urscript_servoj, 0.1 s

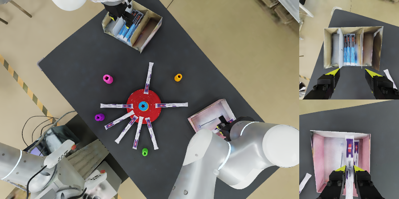R joints 36 -61 -43 75 -9 28 25, 787 -284 81, 0 -1 -100, -16 -99 1, 16. L joints -17 -50 33 62 22 19 -21, 745 349 153, 0 0 -100, 33 -94 0, 59. Camera 601 -7 845, 3 4 -100, 77 -64 0
servoj([0.6231, -1.0671, -0.7456, 1.3031, -0.1583, 0.4841, 0.4282]) # right
rq_move(206) # right
servoj([-0.3024, -0.8726, 0.5762, 1.0884, 0.3769, 0.3352, -0.3728]) # left
rq_move(78) # left

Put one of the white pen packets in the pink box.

servoj([0.6028, -1.0878, -0.7434, 1.3060, -0.1543, 0.5144, 0.4350]) # right
rq_move(255) # right
rq_move(75) # left
